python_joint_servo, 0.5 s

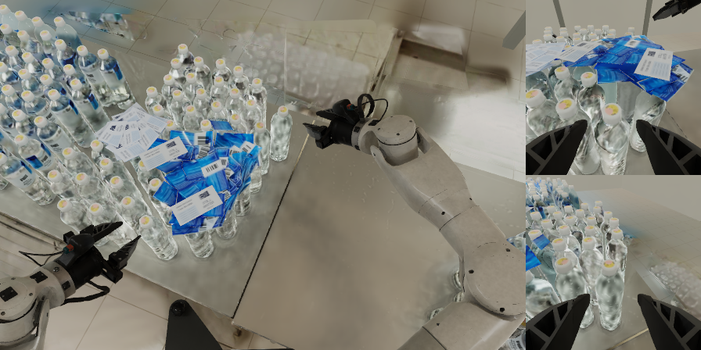R joints -150 41 145 -78 98 20 23, 626 -162 280, 62 60 -51, 69 -72 0, 51. L joints 136 -36 -163 -135 -63 56 -41, 333 277 276, 69 -52 -50, -60 -80 -1, 51. Camera 70 -3 1061, 46 -3 -89, -2 -100 2
right.servo_j([-2.616, 0.710, 2.534, -1.359, 1.708, 0.356, 0.406])
right.gripper.move(0.051)
left.servo_j([2.375, -0.626, -2.845, -2.360, -1.092, 0.969, -0.710])
left.gripper.move(0.051)

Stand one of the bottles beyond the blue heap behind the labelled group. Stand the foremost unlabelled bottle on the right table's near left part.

right.servo_j([-2.698, 0.850, 2.571, -1.217, 1.741, 0.335, 0.413])
left.servo_j([2.424, -0.617, -2.875, -2.360, -1.122, 0.946, -0.689])
